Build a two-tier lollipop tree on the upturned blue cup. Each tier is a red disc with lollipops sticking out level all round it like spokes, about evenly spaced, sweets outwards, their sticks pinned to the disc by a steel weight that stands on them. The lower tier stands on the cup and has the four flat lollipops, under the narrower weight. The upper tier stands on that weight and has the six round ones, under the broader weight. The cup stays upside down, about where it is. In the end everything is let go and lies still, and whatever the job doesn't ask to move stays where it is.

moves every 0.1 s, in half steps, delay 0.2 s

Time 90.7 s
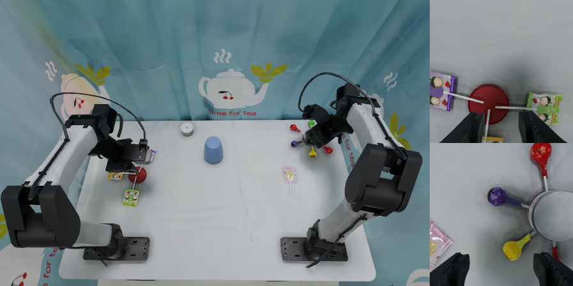C560 R575692361481597518582505557040 L426687335533594500498501400024

R450548367473604487494 L490504505500498508500
R456574368471600490500 L492504504500498506500
R476592399475580489500 L494502504
R492596434483562489500 L498502504
R507572476495542490500 L500502504
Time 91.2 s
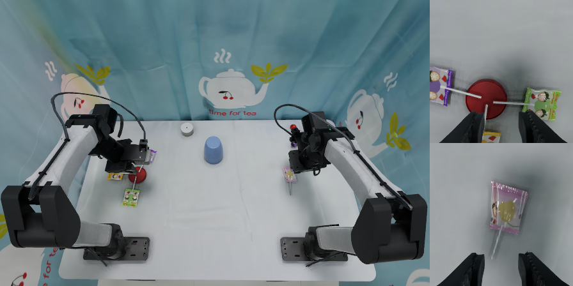C560 R559698333493599508599507510024 L425688335530595500499500400024

R510552497503528490500 L500502504
R510530507503516490500 L500502504
R510522503501508490500 L500502504
R514518497499506490500
R514518493497504490500
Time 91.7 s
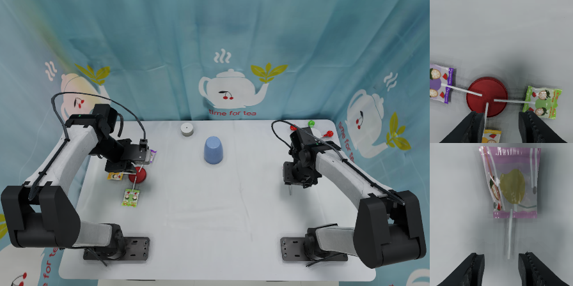C560 R558707328494600506599506489024 L424687335529596500500500400024

R516518491497504490500
R515518489495502488500
R513516489495502490500
R508510494498502492500
R504504498
